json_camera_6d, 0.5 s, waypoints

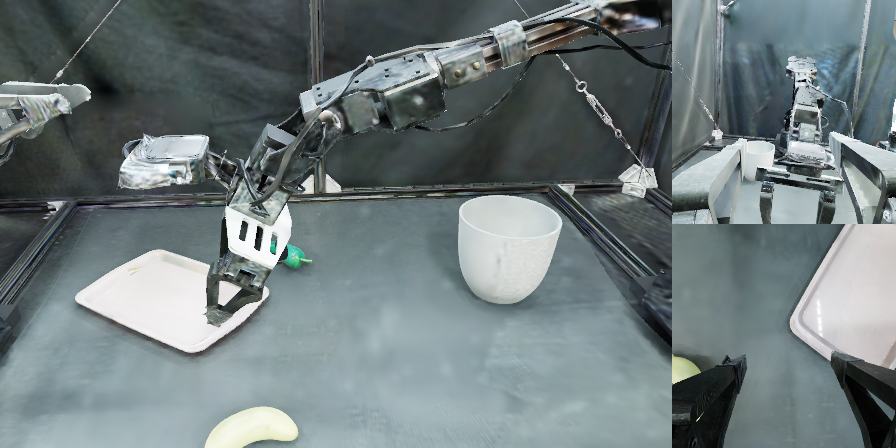R -120 73 581, -51 76 41, -4 -50 87, 67. L -239 -110 495, 94 -35 0, 13 35 -93, 68. Camera 431, 0 -88 -47
{"right": {"position": [-0.120, 0.073, 0.581], "rotation": [-0.858, -0.427, -0.285, -0.041, -0.496, 0.867], "gripper": 0.067}, "left": {"position": [-0.239, -0.110, 0.495], "rotation": [-0.322, -0.870, -0.375, 0.132, 0.351, -0.927], "gripper": 0.068}}

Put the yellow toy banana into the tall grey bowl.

{"right": {"position": [-0.086, 0.137, 0.508], "rotation": [-0.868, 0.096, -0.488, -0.481, -0.411, 0.775], "gripper": 0.067}, "left": {"position": [-0.239, -0.110, 0.496], "rotation": [-0.319, -0.868, -0.380, 0.136, 0.355, -0.925], "gripper": 0.068}}
